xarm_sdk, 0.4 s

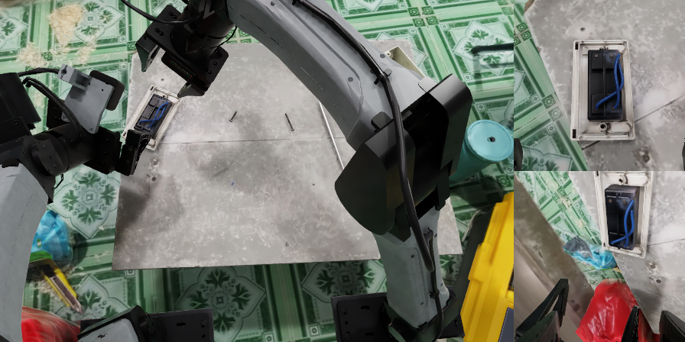R 380 141 159, -2 54 -84, -49 -74 -46, 60. L 332 231 98, 58 -32 -75, -48 -88 1, 97. Camera 75 47 640, 29 -6 -95, -8 -100 4
right.set_servo_cartesian([379.9, 140.7, 159.2, -151.4, 15.9, -25.1])
right.set_gripper_position(517)
left.set_servo_cartesian([332.4, 230.9, 97.7, 179.4, -41.7, -28.2])
left.set_gripper_position(842)

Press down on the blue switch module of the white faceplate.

right.set_servo_cartesian([379.9, 140.6, 154.9, -151.7, 16.1, -25.2])
right.set_gripper_position(519)
left.set_servo_cartesian([332.5, 231.0, 97.7, 179.4, -41.7, -28.1])
left.set_gripper_position(847)
